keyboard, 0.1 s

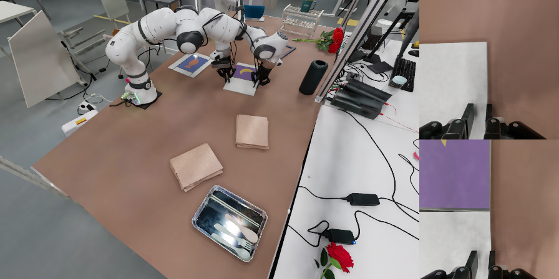R 305 750 1003, -17 98 14, 92 20 -34, 18. L 117 751 1069, 18 98 -12, -91 21 35, 18. Camera 767, -1 80 59, 100 1 0

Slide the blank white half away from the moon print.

R> s1 x1 L> a1 s1
